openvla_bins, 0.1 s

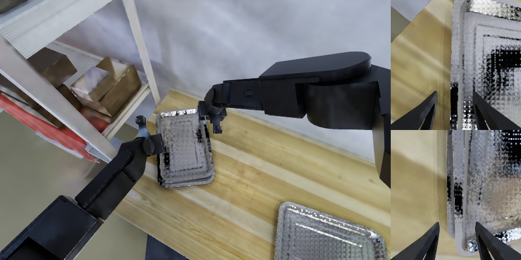R 43 -39 716, -25 47 85, -96 -1 -28, 47. L -149 53 672, 16 -2 99, 96 -23 -16, 47. Base. Camera 647, -1 -50 -87

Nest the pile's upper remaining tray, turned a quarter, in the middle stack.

126 130 128 128 128 127 121 129 129 128 128 129 128 122 128 128 128
